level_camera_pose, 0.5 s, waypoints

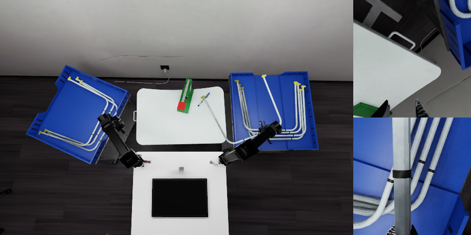R 610 1575 199, 24 97 9, 34 0 -94, 13. L -424 1489 273, 14 92 37, -64 -21 74, 25. Camera 1712, -2 98 20, 100 2 0
R652894300524597509534500406013 L394872318514592537436479574025

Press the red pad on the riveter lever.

R630891303521597512545501410000 L428861324518589542458469585021
